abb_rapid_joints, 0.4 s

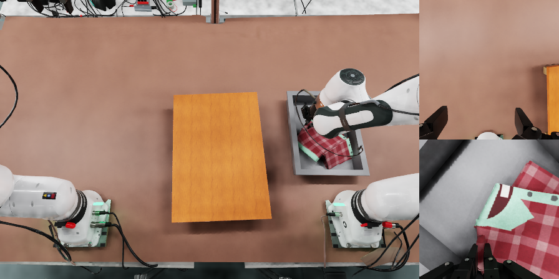R joints 4 -3 18 -162 3 160 66, 339 -389 62, -1 -1 -100, -72 -69 1, 11. L joints -3 1 -2 -87 -2 82 1, 525 482 478, -11 -3 -99, -12 -99 4, 90. Camera -89 22 1038, 35 1 -94, 0 -100 -1
T_ROB_R: MoveAbsJ [4.0,-2.9,18.5,-162.4,3.1,159.7,66.2], vmax, fine, tool0;
T_ROB_R: g_MoveTo 11.2;
T_ROB_L: MoveAbsJ [-3.1,0.8,-1.9,-86.7,-1.9,81.5,1.4], vmax, fine, tool0;
T_ROB_L: g_MoveTo 89.8;

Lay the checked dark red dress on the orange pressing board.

T_ROB_R: MoveAbsJ [4.9,-4.2,18.3,-163.5,5.2,159.7,64.8], vmax, fine, tool0;
T_ROB_R: g_MoveTo 0.0;
